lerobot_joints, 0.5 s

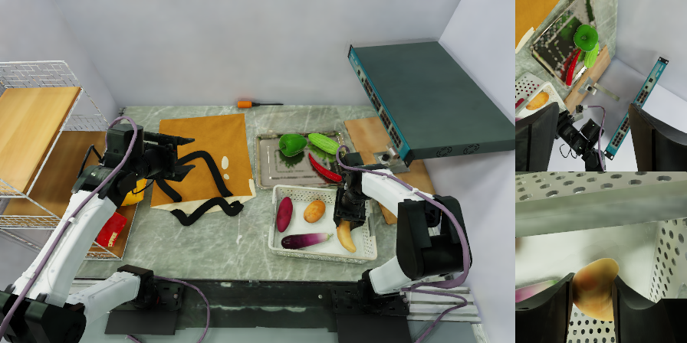R joints 9 88 48 -47 3 21, 214 -265 35, 7 -4 -100, -22 -98 2, 32. L joints -12 61 60 -37 9 -94, 305 177 273, 75 -31 -59, 60 -6 80, 64. Camera -150 -24 888, 55 3 -84, 2 -100 -2
{"right_j1.pos": 9.5, "right_j2.pos": 88.2, "right_j3.pos": 48.0, "right_j4.pos": -47.4, "right_j5.pos": 2.7, "right_j6.pos": 21.3, "right_grip.pos": 36, "left_j1.pos": -12.1, "left_j2.pos": 60.7, "left_j3.pos": 59.9, "left_j4.pos": -37.1, "left_j5.pos": 8.6, "left_j6.pos": -94.2, "left_grip.pos": 73}

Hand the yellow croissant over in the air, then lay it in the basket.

{"right_j1.pos": 9.4, "right_j2.pos": 88.3, "right_j3.pos": 46.2, "right_j4.pos": -46.4, "right_j5.pos": 1.2, "right_j6.pos": 20.1, "right_grip.pos": 10, "left_j1.pos": -12.1, "left_j2.pos": 60.7, "left_j3.pos": 59.9, "left_j4.pos": -37.1, "left_j5.pos": 8.6, "left_j6.pos": -94.2, "left_grip.pos": 73}
